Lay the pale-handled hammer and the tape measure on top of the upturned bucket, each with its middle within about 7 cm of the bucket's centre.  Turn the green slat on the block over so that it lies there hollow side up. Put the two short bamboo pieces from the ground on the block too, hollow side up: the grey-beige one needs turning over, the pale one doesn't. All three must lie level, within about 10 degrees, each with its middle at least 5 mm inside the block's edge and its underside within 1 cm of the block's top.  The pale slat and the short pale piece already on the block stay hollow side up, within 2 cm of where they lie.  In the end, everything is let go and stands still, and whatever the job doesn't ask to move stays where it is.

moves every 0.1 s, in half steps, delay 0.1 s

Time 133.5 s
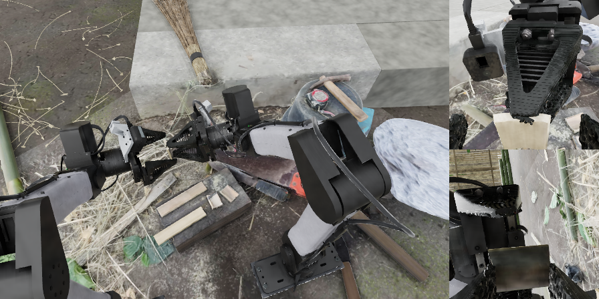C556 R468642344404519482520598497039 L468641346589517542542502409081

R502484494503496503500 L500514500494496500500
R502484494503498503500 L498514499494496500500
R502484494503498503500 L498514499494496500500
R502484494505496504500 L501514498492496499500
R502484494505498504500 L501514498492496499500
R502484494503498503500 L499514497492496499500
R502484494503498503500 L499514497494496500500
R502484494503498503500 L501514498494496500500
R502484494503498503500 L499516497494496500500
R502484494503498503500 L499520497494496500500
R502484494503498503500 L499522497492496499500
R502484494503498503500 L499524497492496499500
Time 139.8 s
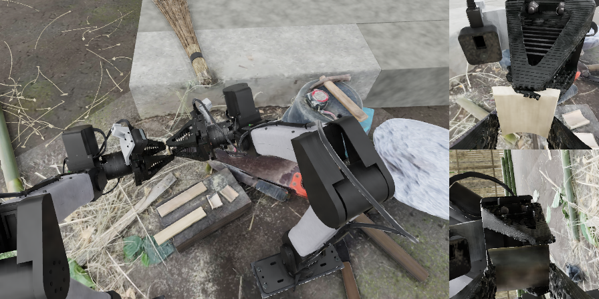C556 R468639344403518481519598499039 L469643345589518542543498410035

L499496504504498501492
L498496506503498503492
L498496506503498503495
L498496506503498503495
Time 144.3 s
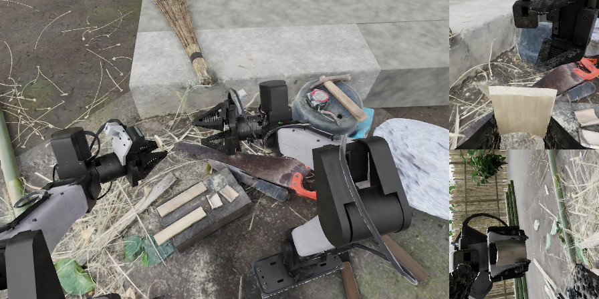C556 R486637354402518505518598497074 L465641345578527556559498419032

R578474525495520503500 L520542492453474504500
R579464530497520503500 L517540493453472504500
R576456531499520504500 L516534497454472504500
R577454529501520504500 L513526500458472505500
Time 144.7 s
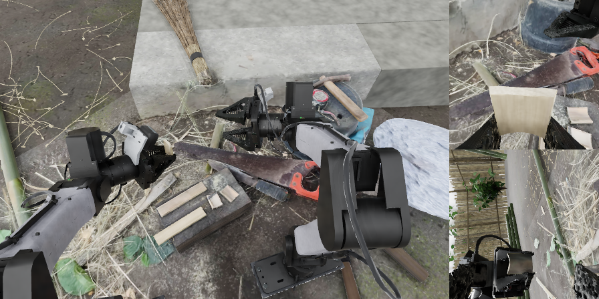C556 R499636360404520520518598491074 L469645344572540557567486427032

R575456527501520504500 L514518502460472506500
R575456527501520504500 L512518502460472506500
R575454528501518504500 L513520500460472506500
R577454529500520506500 L511522499460470506500
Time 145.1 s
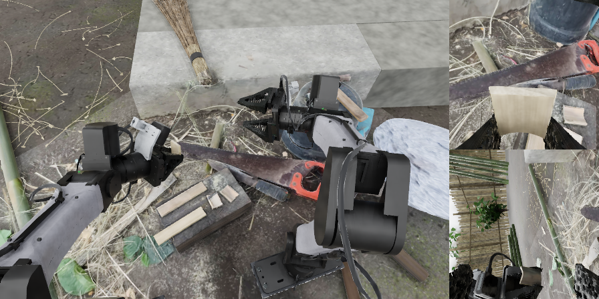C556 R512632367408520535518598490074 L473646344564552557574478437032

R576460531498520506500 L511524499460470506500
R576468531496520507500 L511526499461470509500
R550476520496512507500 L513530500455468509500
R524484510495504509500 L516540501450464511500
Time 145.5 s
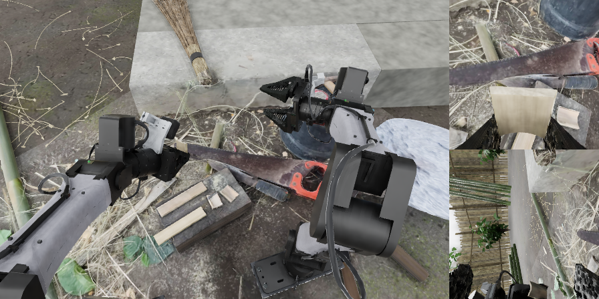C556 R524627372414520547517598490074 L476646344555563555581473448032

R506490500493498508500 L517548499443462513500
R503490499493496508500 L516550495443460515500
R503488499493496508500 L513550494441458514500
R504488501495496509500 L511552491443456515500
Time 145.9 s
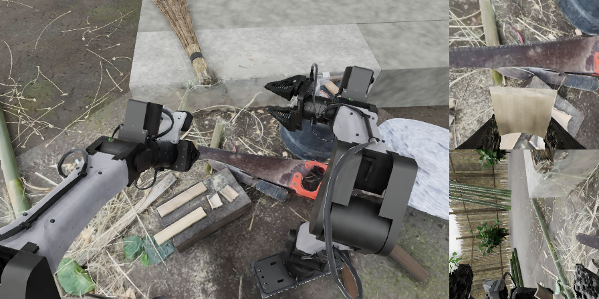C556 R526627373415520549517598489074 L482648346545576547589469466032

R504486501496498507500 L510554489442456517500
R504486501498498508500 L511554485441456519500
R504486501498498508500 L510552482441458519500
R504486501498498508500 L508552482441458519500
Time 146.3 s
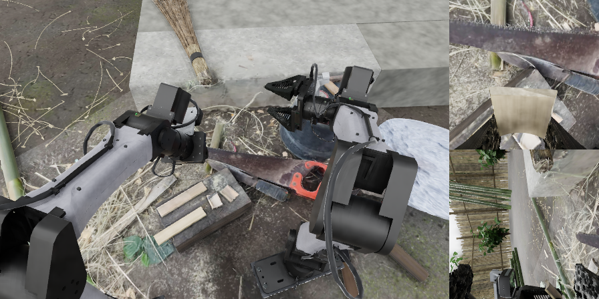C556 R526627373415520548516598488074 L486651347533588534594469488032

R504486501498498508500 L507554477439458520500
R504486501498498508500 L509556473439458520500
R504488501498498508500 L510556470438460522500
R504486501498498506500 L509556467438460522500
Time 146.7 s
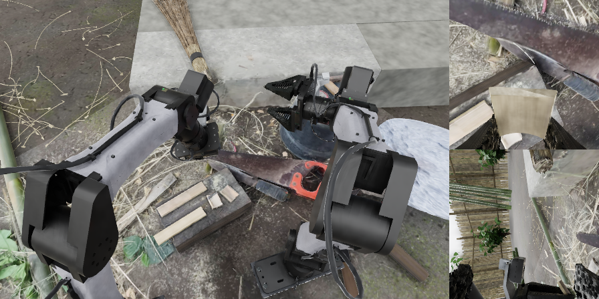C556 R526627373415520548516598488074 L491654349524595518596474510032

R504486501498498506500 L507556465438460524500
R504486501498496506500 L504556461436460523500
R504486501498496506500 L503558457438464524500
R504486501498498508500 L502560454438466522500
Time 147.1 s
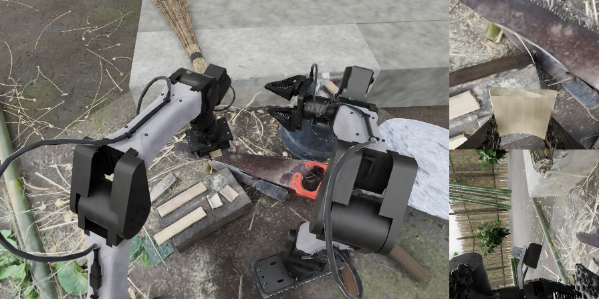C556 R526627373415520548516598488074 L496658351517599501594484529032

R504488501498498508500 L497564451450476518500
R504488501498498508500 L495564450460482514500
R504488501498498508500 L493560451469488511500
R504488501498498508500 L495552458474492508500
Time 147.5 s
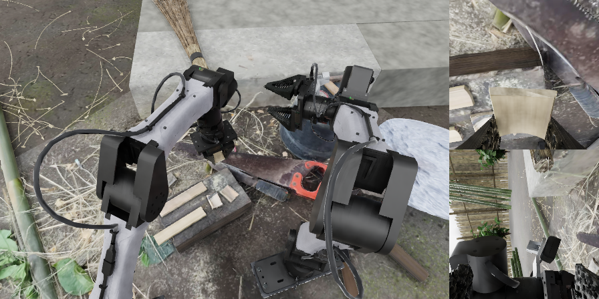C556 R526627373415520548516598488074 L497663350512599489591493540032

R504488501498498508500 L494558460476494509500
R504488501498498506500 L495556465479496508500
R504488501498498506500 L496560467480496508500
R504490501498498506500 L498558474483496507500
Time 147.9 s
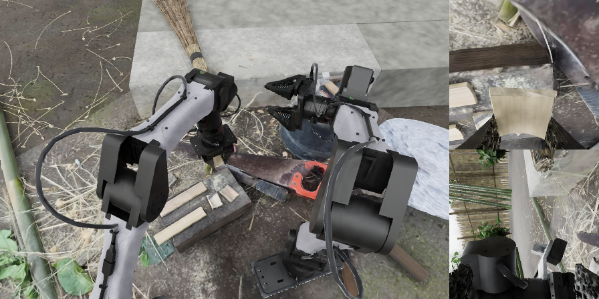C556 R526627373415520548516598488074 L496665348511598486591496541032

R504490501498498506500 L499558477484496505500
R504490501498498506500 L499560479484496505500
R506490502 L497556478484496505500
R506490502 L497552476484496505500
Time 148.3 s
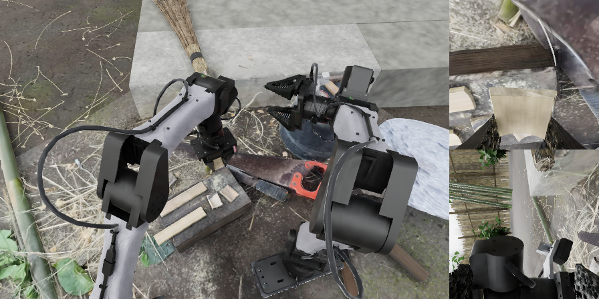C556 R526627373414519548515598488074 L496668348511598486591496541032

R503492503 L497548476484496505500
R502492501 L497546476484496505500
R502492501 L497544476484496505500
R502494501 L497544476484496505500
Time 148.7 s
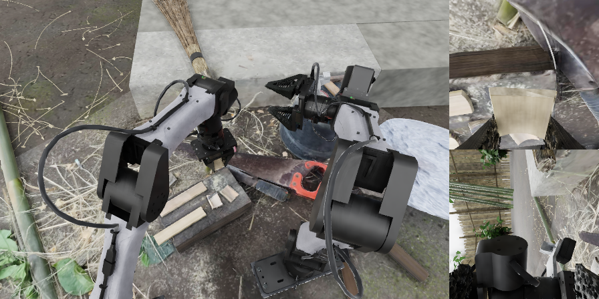C556 R526627373414519548515598488074 L496668348511598486591495541032

R502494501 L496544473483496507500
R501494503 L496544473483496507500
R502494501 L496544473483496507500
R502494501 L496544473483496507500
R501494503 L496544473483496507500
R502494501 L497538478484496505500
R501494503 L497524484489496503500
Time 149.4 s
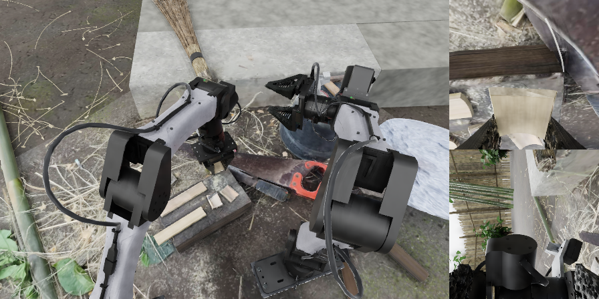C556 R526626373414519548515598488074 L496672346509598482591499542032

R502494501 L499508491496498501500
R502494501 L498498493
R502494501 L499496496
R501494503 L501494498
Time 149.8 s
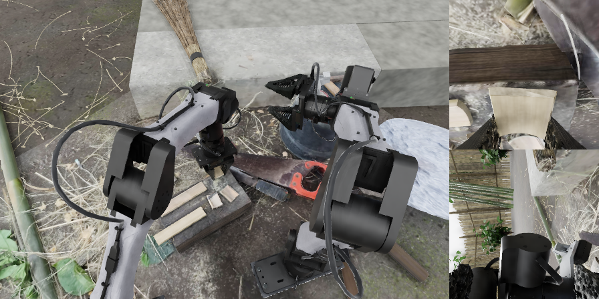C556 R526626373414519548515598488074 L496675345508597479590501543032

R501494503 L501494498
R502494501 L501494498
R502496501 L501494498
R502496501 L500492500
L500492500
L500492500
L500492500
L500492500
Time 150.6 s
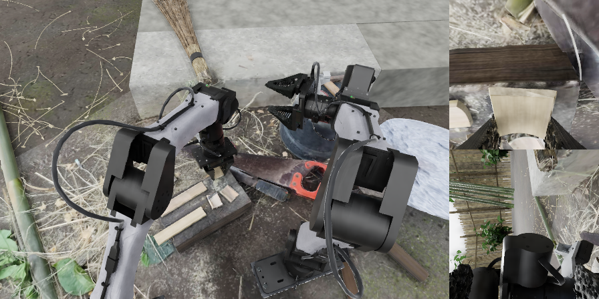C556 R526626373414518547514598488074 L496675345508597479590501543032

L501492498
L500492500
L500492500
L500492500
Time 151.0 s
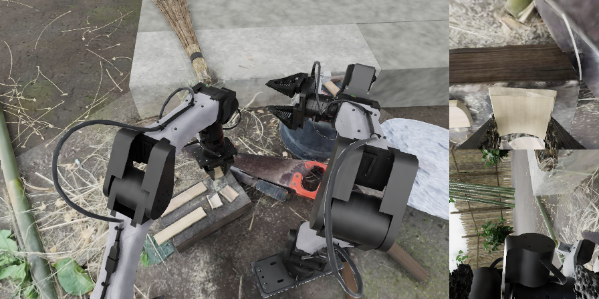C556 R526626373414518547513598487074 L496675345508597479590501543032

L500492500
L500492500
L501498496
L504502493
L504502493
L506502494
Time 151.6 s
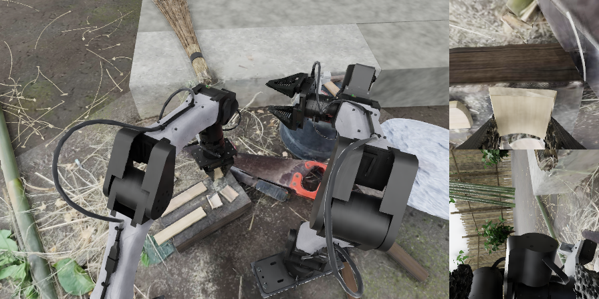C556 R526626373414518547513598487074 L496676344508597478590502543032

L508500496
L505500497
L506496502
L505494504
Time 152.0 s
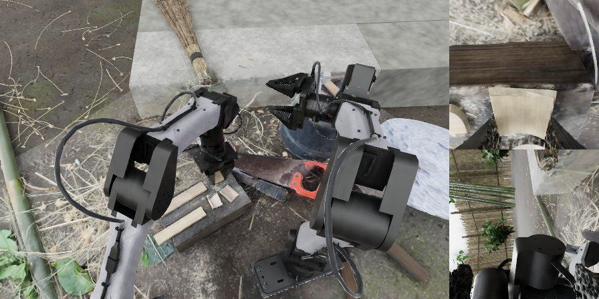C556 R526626373414518547513598487074 L496678343508597477590503543032

L505494504
L505494504
L505494504
L505494504
L505494504
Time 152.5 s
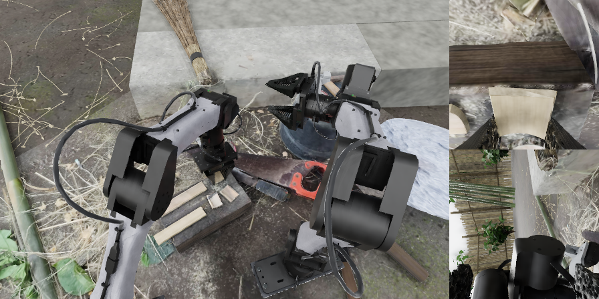C556 R526626373414518547513598487074 L496678343508597478590502543032

L505494504
L505494504
L505494504
L503494503
L502494501
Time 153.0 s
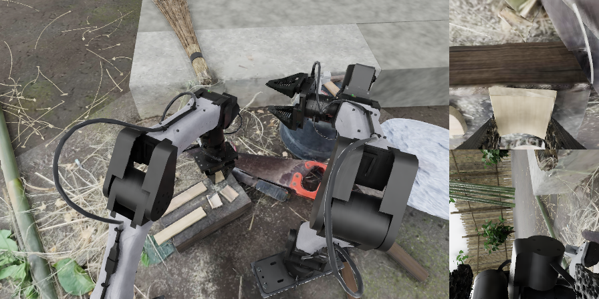C556 R526626373414518547513598487074 L497678343508597479590501543032

L498494499
L496494499
L496494499498498499514
L496494499498498499513
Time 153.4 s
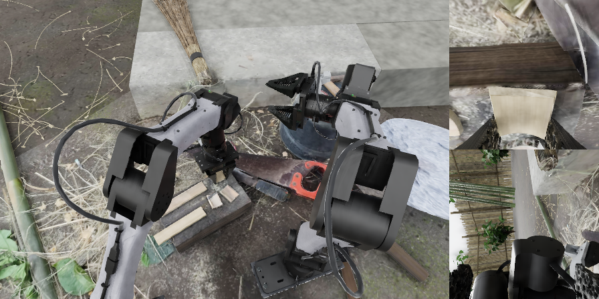C556 R526626373414518547513598487074 L497678344509597480590501543034

L497494497497498501509
L494494498
L494494498
L494494498
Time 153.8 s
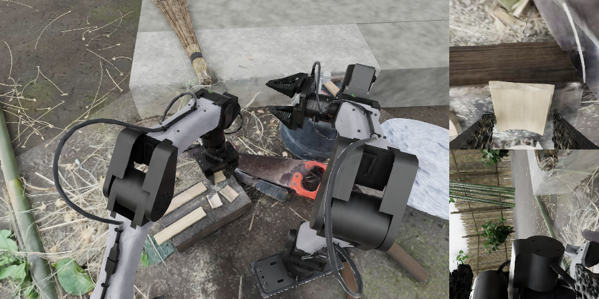C556 R526626373414518547513598487074 L497678344510597480590500543044

L494494498
L494494498
L494494498
L494494498
L494494498
L494494498
L495496496
L495498496
L495500496
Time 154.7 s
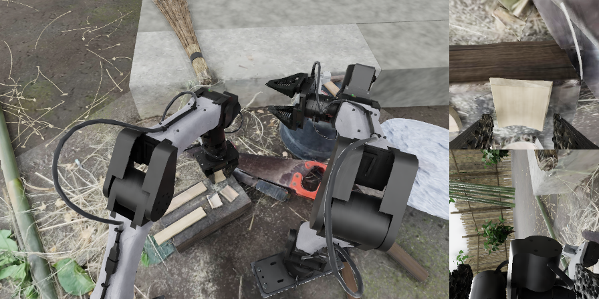C556 R526626373414518547513598487074 L497677344509597479590500543044

L494500498
L494500498
L494500498
L494500498
L494500498
L496500499
L496500499
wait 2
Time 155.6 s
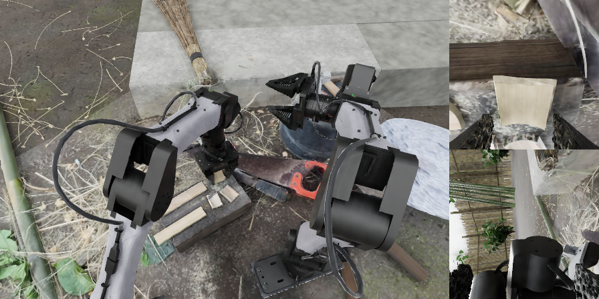C556 R526626373414518547513598487074 L497677343509597479590501543045

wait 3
L497482501
L497464501
L499448502510504503500
L500440500517510506500
L484424491524512510500
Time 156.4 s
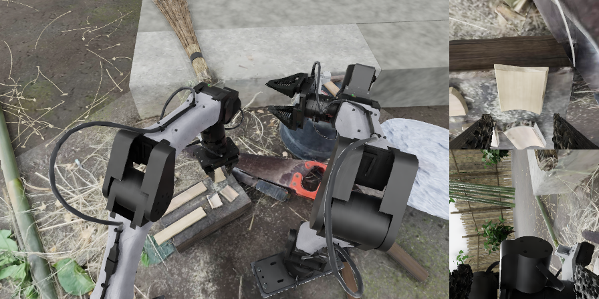C556 R526626373414518547513598487074 L497672344509598480590500543045

L474408483528516511500
L454400468529518514500
L435402460529520516500
L426424457527520519500
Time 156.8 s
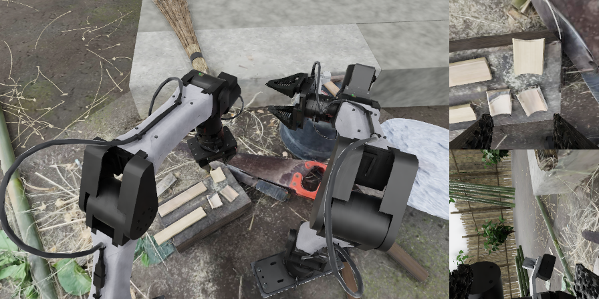C556 R526626373414518547513598487074 L494656342507600495592496539045

L425444459529522520500
L431474467527520519500
L441494481526520517500
L458502501525518512500
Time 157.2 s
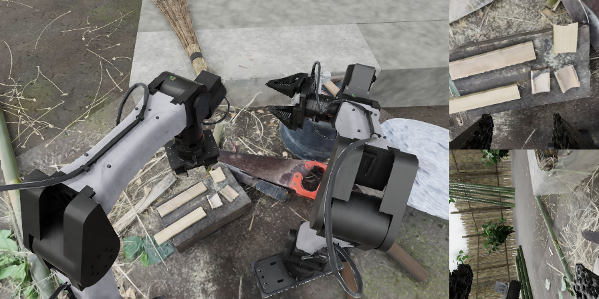C556 R526626373414518547513598487074 L482645331500600505595499533045

L475506517522514509500
L482508522523512507500
L484508522523512505500
L482508517522510505500
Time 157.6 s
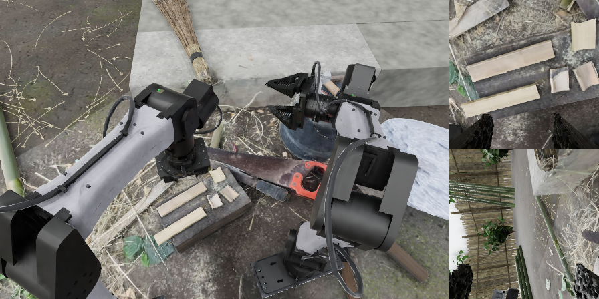C556 R526626373414518547513598487074 L478645328496599511596501528045

L485504520522510505500
L484504522522510505500
L484506522522508505500
L485506520520508504500
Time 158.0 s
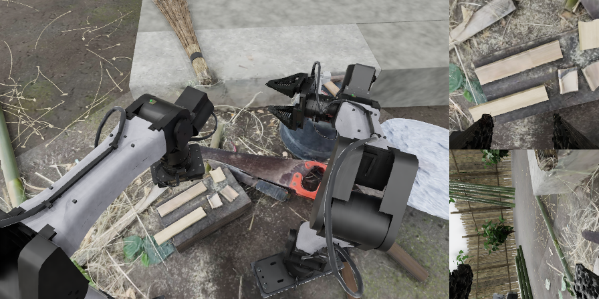C556 R526626373414518547513598487074 L475645326495599515597501525045

L490504524518506504500
L493504527516506503500
L497506528514504502500
L497506528512504502500
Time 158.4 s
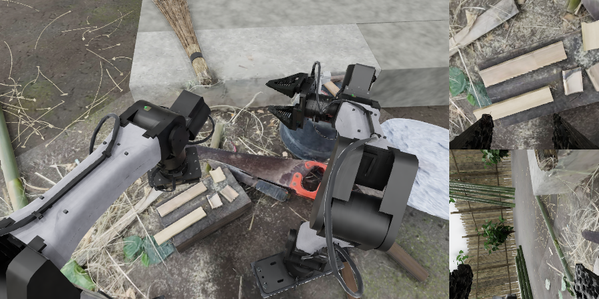C556 R526626373414518547513598487074 L474645326494598518597501523045

L498506527512504502500
L498504527512504502500
L498504527512504502500
L498506527512504502500
L498504527512504502500
L498504527512504502500
L498504525512504502500
L498504525512502502500
L496506524512502502500
L496506524512502502500
L498506525512502502500
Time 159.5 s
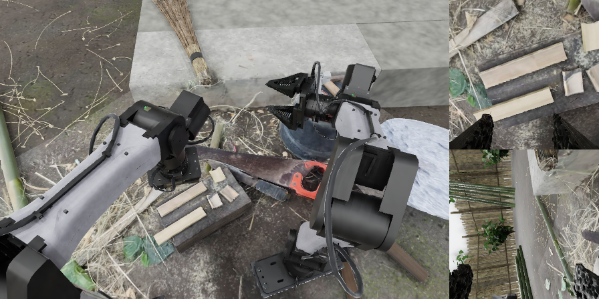C556 R526626373414518547513598487074 L474645326494598519597501523045

L498504527512502502500
L498504527512502502500
L498504527512502502500
L498504527512502502500
L498504527512502502500
L499504523510504501500
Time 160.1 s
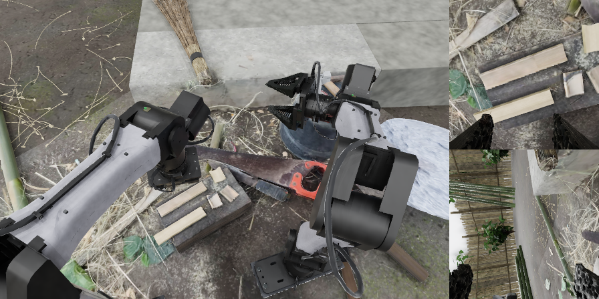C556 R526626373414518547513598487074 L474646327494598520597501523045

L501502517508504501500
L503500511506502500500
L502498507
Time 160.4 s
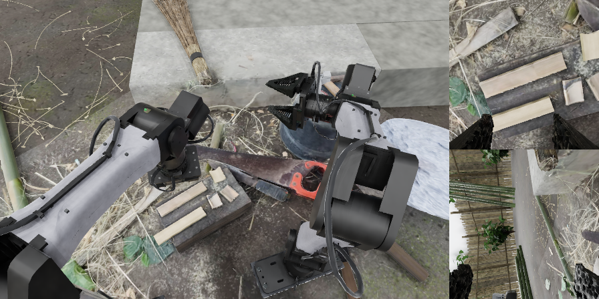C556 R526626373414518547513598487074 L473646328493597523598501522045

done
